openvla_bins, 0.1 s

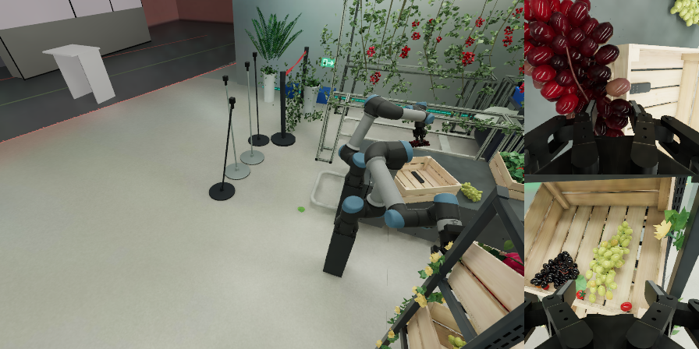R 663 347 875, -18 87 -46, -97 -9 21, 78. L 1281 -278 2110, 7 98 21, 13 20 -97, 37. Camera 1349, 0 -78 -63

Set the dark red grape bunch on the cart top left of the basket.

128 128 128 128 128 128 233 128 129 145 128 128 128 0
